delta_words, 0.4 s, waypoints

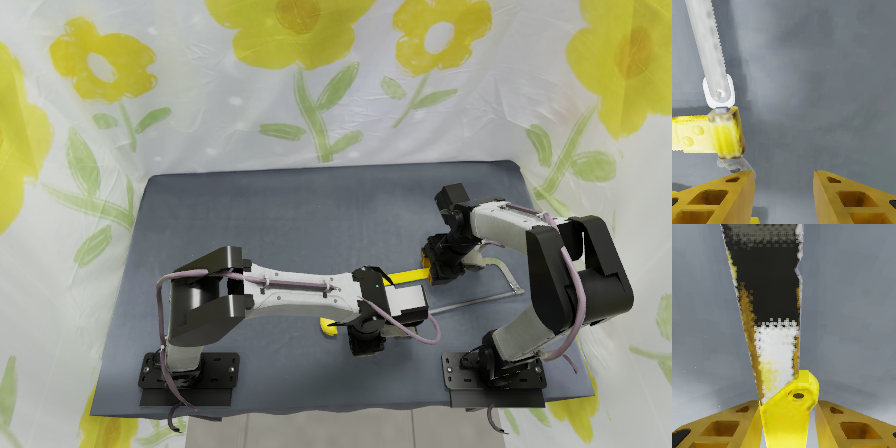R 196 857 361, -25 97 -7, 19 -2 -98, 25. L 37 834 208, 1 100 1, 15 1 -99, 29. Camera 872, -2 87 50, 100 2 0

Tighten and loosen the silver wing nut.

R right 0 tipaway 0 close 25 L down 6 tipleft 1 open 1
